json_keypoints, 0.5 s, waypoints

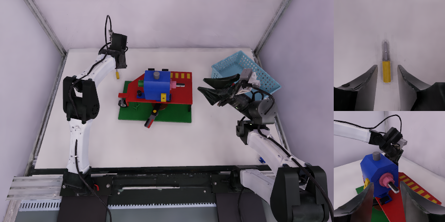R 294 -158 305, 52 80 29, 84 -54 -1, 39. L 593 231 72, 67 27 -69, 20 -96 -18, 27. Camera -89 -10 837, 47 -2 -88, -2 -100 1
{"right": {"points": [231.7, -253.9, 269.6, 269.5, -141.6, 304.9, 319.1, -173.7, 304.3]}, "left": {"points": [512.6, 198.1, 154.4, 598.3, 208.1, 67.7, 588.7, 253.2, 76.1]}}

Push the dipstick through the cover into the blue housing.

{"right": {"points": [231.7, -253.8, 269.6, 269.5, -141.6, 305.0, 319.2, -173.8, 304.5]}, "left": {"points": [510.9, 201.9, 146.5, 593.8, 214.9, 57.7, 584.0, 258.5, 66.6]}}
